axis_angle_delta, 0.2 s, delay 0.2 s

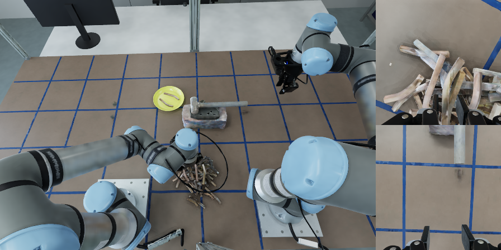R 438 -351 286, 1 3 -100, 100 6 1, 42. L 153 58 84, 0 -1 -100, 40 -92 1, 24. Camera -130 40 975, 49 2 -87, -1 -100 -3

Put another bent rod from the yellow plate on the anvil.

right position: 0.0 0.0 0.0; gripper: 4.2
left position: 7.2 2.3 4.1; rotation: 0.02 0.02 1.00 4.4; gripper: 2.4
